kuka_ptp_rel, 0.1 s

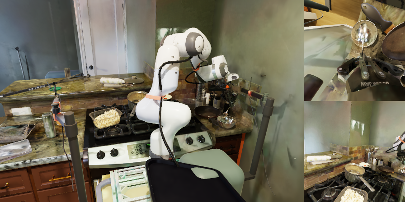R joints -33 15 -27 -115 -19 137 25, 272 -580 144, -21 -32 -92, 92 26 -30, 7. Camera -775 261 653, 90 -24 -37, -26 -97 0

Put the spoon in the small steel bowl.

PTP_REL {A1 0.17, A2 0.05, A3 -0.18, A4 0.06, A5 0.11, A6 0.00, A7 -0.11}
GRIP(0.0)
